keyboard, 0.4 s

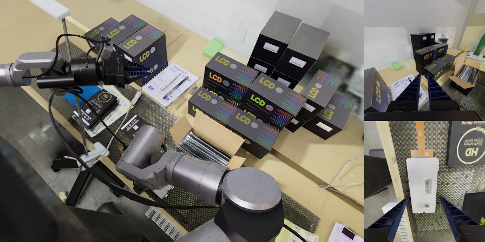R -97 722 154, -6 100 6, 65 0 76, 86. L -116 509 467, 97 12 19, 19 0 -98, 19. Camera 749, 0 88 47, 100 0 0

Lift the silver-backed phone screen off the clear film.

R> f8 x18
